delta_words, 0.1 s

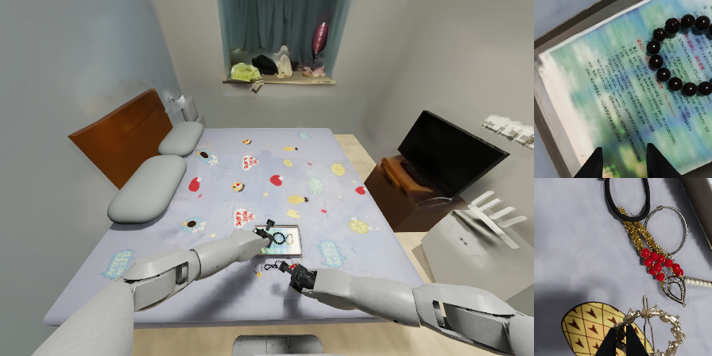R 147 931 238, -8 94 34, 52 -25 82, 6. L -8 918 429, 11 90 42, 89 10 -44, 27. Base. Camera 1022, 0 70 71, 100 0 0

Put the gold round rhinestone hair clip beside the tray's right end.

R right 13 away 13 tipnear 1 close 4 L right 0 open 1 B500500500
